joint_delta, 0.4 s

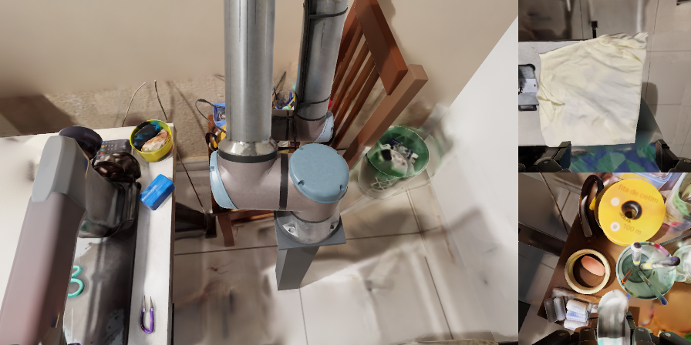R joints -8 -52 154 -190 -84 149, 118 -565 -143, 10 4 -99, -92 -38 -11, 30. L joints 71 -126 113 -102 -81 -15, 376 337 413, 46 1 -89, 2 100 3, 87. Camera 142 14 765, -4 -49 -87, -99 10 -1

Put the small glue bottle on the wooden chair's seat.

R390664531314501540471
